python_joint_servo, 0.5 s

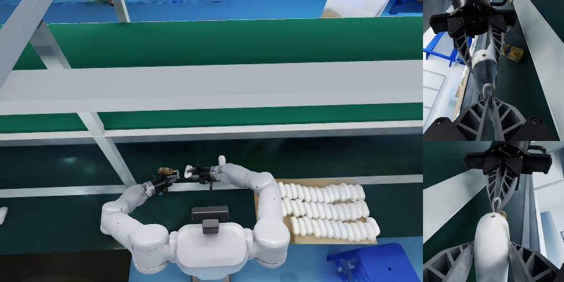R joints -26 -76 -31 -48 -2 -34 -20, 480 111 76, 22 91 -34, 41 23 88, 30. L joints 43 -45 13 -50 23 -46 42, 473 176 65, 51 -83 -20, -42 -4 -91, 3. Camera -173 9 1390, 55 -3 -83, -4 -100 0
right.servo_j([-0.450, -1.333, -0.549, -0.838, -0.028, -0.596, -0.345])
right.gripper.move(0.030)
left.servo_j([0.747, -0.779, 0.220, -0.871, 0.398, -0.799, 0.730])
left.gripper.move(0.003)

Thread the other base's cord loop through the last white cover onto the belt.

right.servo_j([-0.491, -1.389, -0.540, -0.737, -0.020, -0.659, -0.364])
right.gripper.move(0.016)
left.servo_j([0.729, -0.782, 0.259, -0.871, 0.379, -0.793, 0.748])
left.gripper.move(0.000)
